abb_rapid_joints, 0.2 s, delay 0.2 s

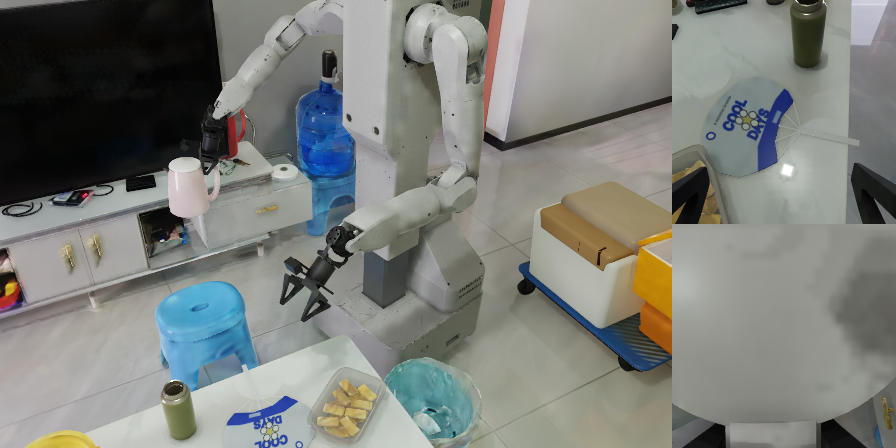R joints 32 -66 0 98 -105 -33 -38, 372 -580 209, 25 -14 -96, -47 -88 1, 32. L joints -5 8 -1 -97 0 40 1, 604 264 250, 79 3 -62, -4 -99 -11, 89. Torso joints -345. Base. Camera 1245 1177 1270, -54 -63 -56, -76 65 0
T_ROB_R: MoveAbsJ [32.2,-66.4,-0.2,97.9,-104.5,-33.0,-38.3], vmax, fine, tool0;
T_ROB_R: g_MoveTo 32.3;
T_ROB_L: MoveAbsJ [-4.9,7.6,-1.0,-97.2,0.5,40.3,1.1], vmax, fine, tool0;
T_ROB_L: g_MoveTo 89.1;
Set_torso [-345.0];
Set_base [0.0,0.0,0.0];

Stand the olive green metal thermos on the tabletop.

T_ROB_R: g_MoveTo 0.0;
Set_base [19.6,-3.9,1.8];
